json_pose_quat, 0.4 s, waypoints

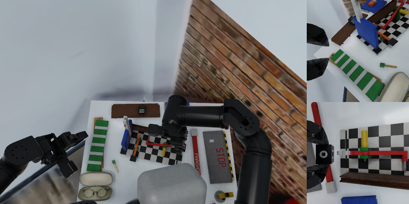R 342 -110 119, -5 -23 -97, 98 -21 0, 40. L 350 349 226, 40 -31 -86, -45 75 -48, 25. Camera 75 47 1248, 41 -1 -91, 1 -100 2
{"right": {"position": [0.342, -0.110, 0.119], "rotation": [0.073, 0.773, 0.624, -0.091], "gripper": 0.040}, "left": {"position": [0.350, 0.349, 0.226], "rotation": [0.154, -0.281, 0.923, -0.212], "gripper": 0.025}}

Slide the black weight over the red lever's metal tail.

{"right": {"position": [0.341, -0.103, 0.118], "rotation": [0.075, 0.772, 0.624, -0.090], "gripper": 0.000}, "left": {"gripper": 0.026}}
